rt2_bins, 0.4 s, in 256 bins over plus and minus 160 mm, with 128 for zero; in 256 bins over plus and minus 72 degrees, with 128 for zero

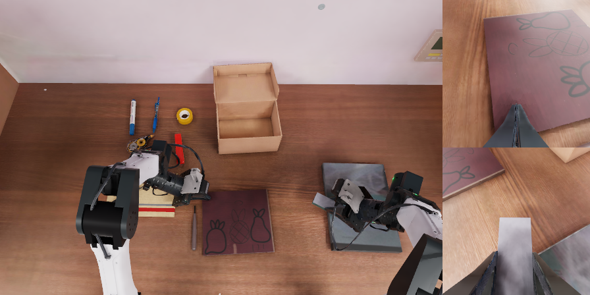R 296 -263 72, 35 61 -71, 88 -48 2, 33. L 328 84 20, -15 -81 -57, -99 16 3, 0. Camera 28 17 921, 46 3 -89, 2 -100 -2

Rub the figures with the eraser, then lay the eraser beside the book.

0 111 208 127 128 128 146 255 128 128 128 128 128 128 255
